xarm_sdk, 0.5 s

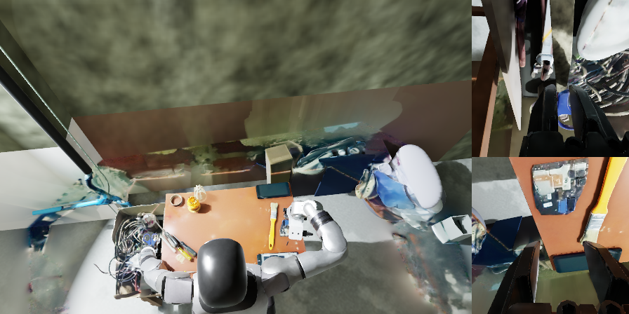R 252 -262 100, 25 -4 -97, 20 98 1, 38. L 255 344 -136, 46 18 -87, -13 98 13, 12. Camera -158 -28 1165, 56 -3 -83, -10 -100 -2
right.set_servo_cartesian([251.8, -261.6, 100.5, 179.7, 14.6, 168.5])
right.set_gripper_position(401)
left.set_servo_cartesian([255.5, 344.4, -136.5, 171.2, 28.2, -176.5])
left.set_gripper_position(122)

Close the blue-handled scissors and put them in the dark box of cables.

right.set_servo_cartesian([251.8, -261.6, 100.5, 179.7, 14.6, 168.4])
right.set_gripper_position(404)
left.set_servo_cartesian([244.4, 352.9, -139.2, 169.4, 26.7, -177.9])
left.set_gripper_position(247)
